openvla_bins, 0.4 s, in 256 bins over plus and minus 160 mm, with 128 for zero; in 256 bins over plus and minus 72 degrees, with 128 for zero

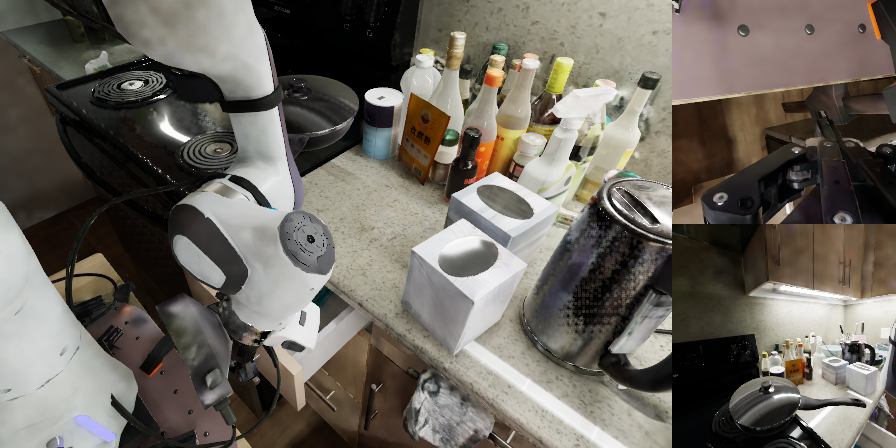R -188 212 635, -47 58 67, -55 -78 28, 0. Camera 534, 0 -73 -68

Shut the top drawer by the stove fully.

131 130 139 130 129 127 0
